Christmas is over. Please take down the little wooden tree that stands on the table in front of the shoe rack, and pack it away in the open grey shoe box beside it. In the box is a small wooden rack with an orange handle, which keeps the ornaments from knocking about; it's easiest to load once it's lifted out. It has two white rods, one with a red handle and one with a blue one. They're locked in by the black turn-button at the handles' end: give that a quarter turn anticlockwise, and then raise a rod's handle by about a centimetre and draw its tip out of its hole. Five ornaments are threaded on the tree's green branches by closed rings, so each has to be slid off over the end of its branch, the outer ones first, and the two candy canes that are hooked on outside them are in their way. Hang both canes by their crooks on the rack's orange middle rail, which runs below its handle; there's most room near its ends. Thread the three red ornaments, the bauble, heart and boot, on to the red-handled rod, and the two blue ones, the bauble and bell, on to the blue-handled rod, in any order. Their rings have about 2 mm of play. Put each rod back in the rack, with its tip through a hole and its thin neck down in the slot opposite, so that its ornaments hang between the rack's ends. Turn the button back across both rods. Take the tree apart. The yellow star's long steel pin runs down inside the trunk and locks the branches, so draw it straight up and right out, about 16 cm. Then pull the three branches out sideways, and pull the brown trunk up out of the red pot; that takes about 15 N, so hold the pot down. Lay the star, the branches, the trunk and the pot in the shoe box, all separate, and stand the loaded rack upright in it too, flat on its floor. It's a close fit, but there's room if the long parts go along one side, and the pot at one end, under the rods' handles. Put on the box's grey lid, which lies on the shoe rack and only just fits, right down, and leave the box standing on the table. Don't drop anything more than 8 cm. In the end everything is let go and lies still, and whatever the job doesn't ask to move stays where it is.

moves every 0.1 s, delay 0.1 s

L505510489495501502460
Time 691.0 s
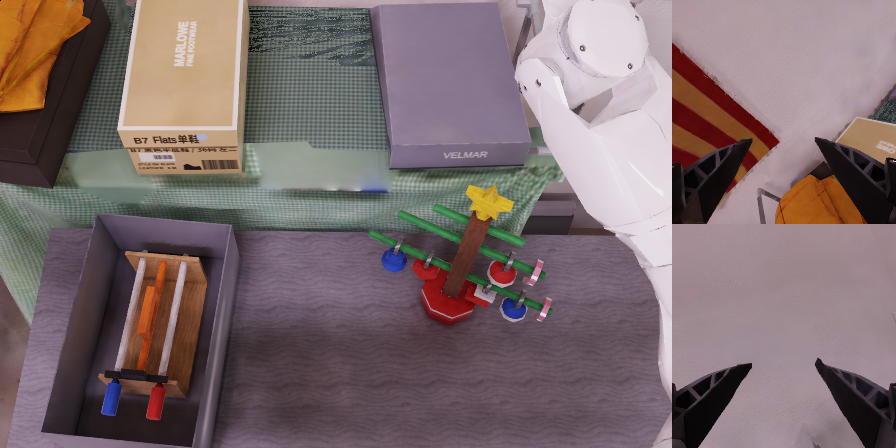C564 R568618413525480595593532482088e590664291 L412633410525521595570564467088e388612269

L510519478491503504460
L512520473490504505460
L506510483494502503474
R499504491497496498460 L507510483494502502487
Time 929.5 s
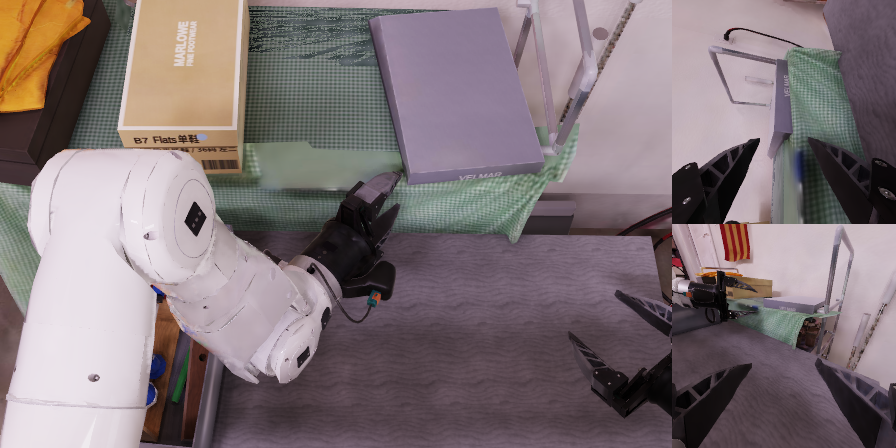C564 R580720321444531577581500559088e618627239 L521714365562518577501597476069e459627312

L520504506500502500500
L519504506
L517504506499502500500
L512503506e499506501
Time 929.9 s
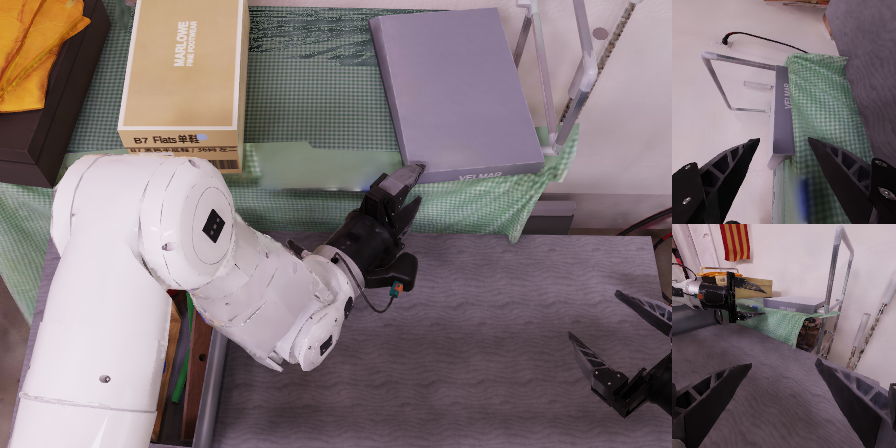C564 R580720321444531577581500559088e618627239 L528715367563518575500597476069e462629312

L507502508e497506501
L503503509
L503502509
L503502504500500499460
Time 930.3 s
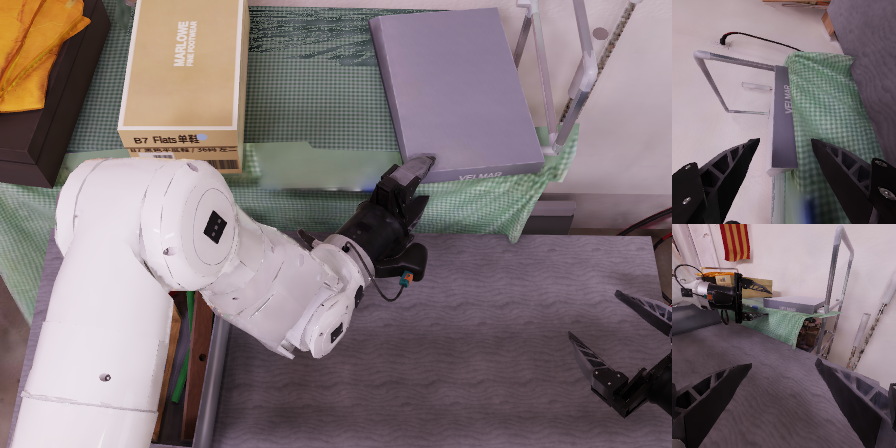C564 R580720321444531577581500559088e618627239 L530715371564518575500597476069e462630312

L502502500500500499460
L502502498499500500460
L502501499499500500460
L501501499500501500460
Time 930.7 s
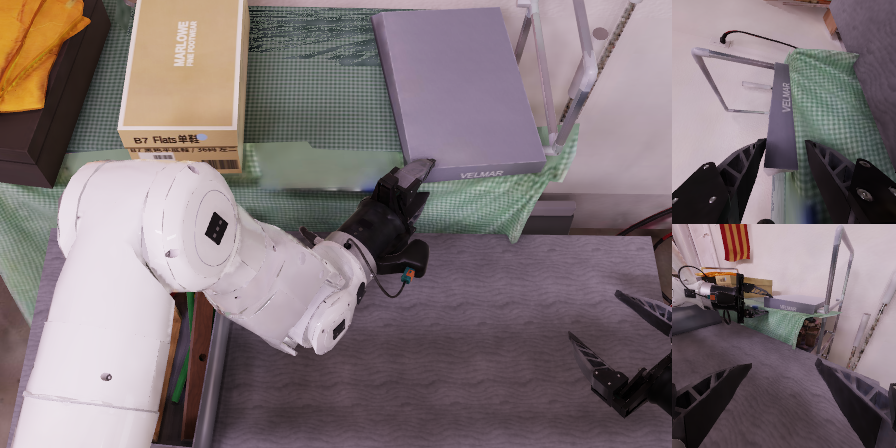C564 R580720321444531577581500559088e618627239 L531715371563518575501597476049e462631312

L501501499500501500460
hold
hold
L500491497
L500481496498500500490
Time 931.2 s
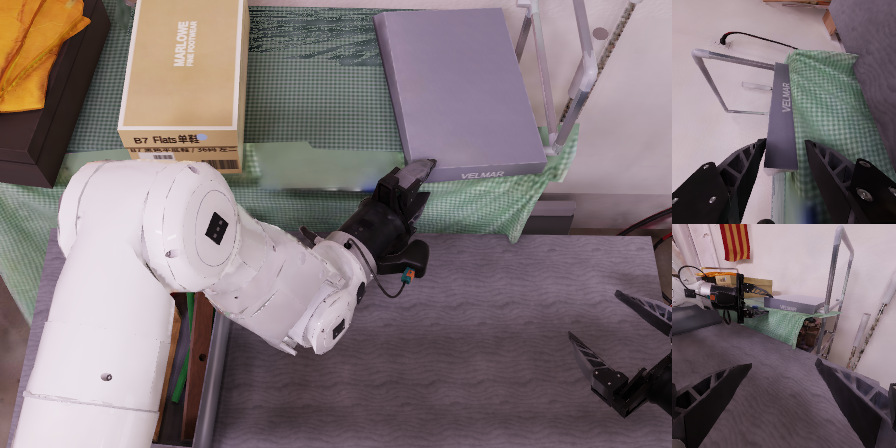C564 R580720321444531577581500559088e618627239 L531715370564518575500597476049e462629312

L500472494
L498466493500499499490
L498461480499500499490
L497456470498500499490
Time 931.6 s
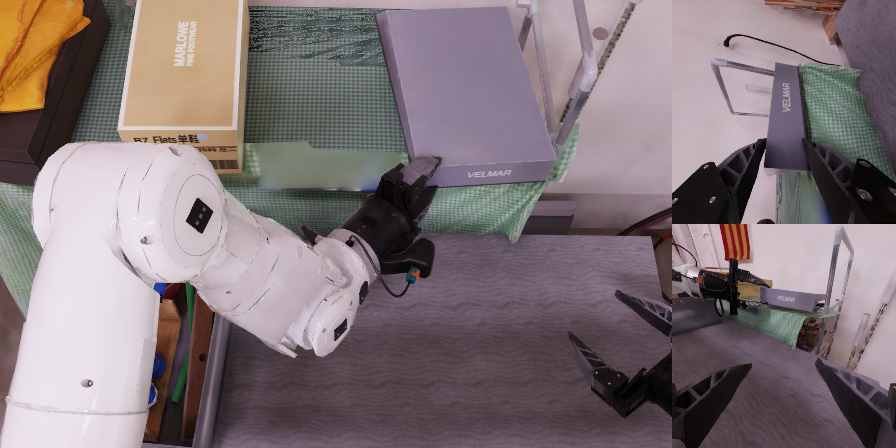C564 R580720321444531577581500559088e618627239 L531705365564521574500596472049e459619310

L489466469499503499490
L481478472500506499490
L476488476500506500490
L475492477501507500490
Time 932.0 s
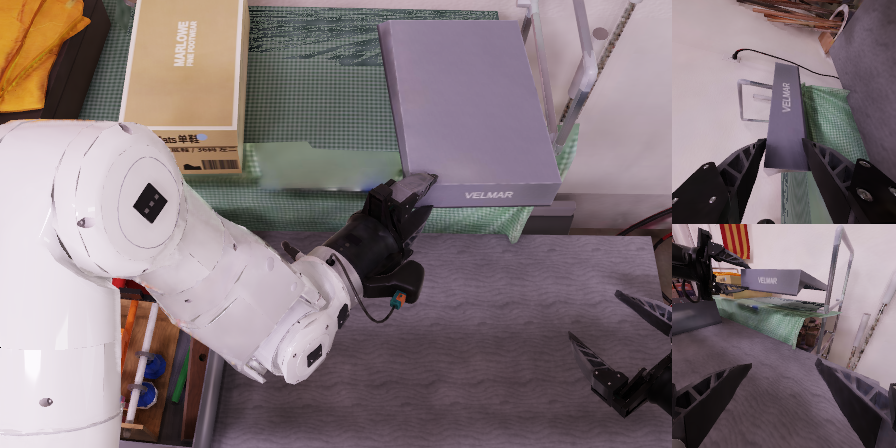C564 R580720321444531577581500559088e618627239 L525696352569522568499595470049e454608306

L473495477501508500490
L471497477500508500490
L480497486500505500490
L479497486500504500490
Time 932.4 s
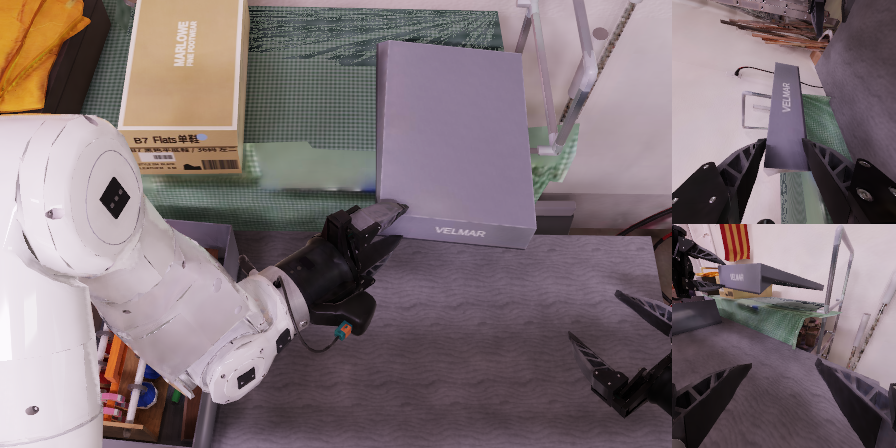C564 R580720321444531577581500559088e618627239 L516695343577523560495595470049e448604305

L477496479501507499490e476497497
L471498476501508499490e470498496
L478498487500504499490
L479498486500504500490
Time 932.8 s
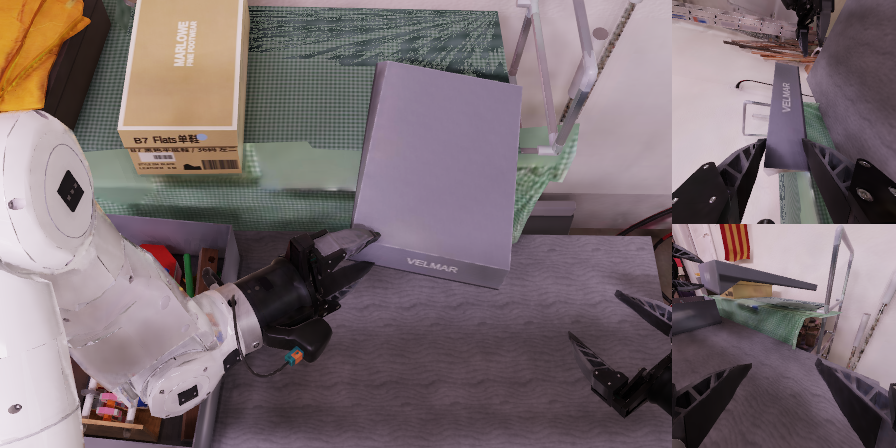C564 R580720321444531577581500559088e618627239 L507695335583522552493595471049e440603303

L478496479501507499490e474497493
L472498477500507500490e466498491
L479497488500503499490
L480497487500504499490
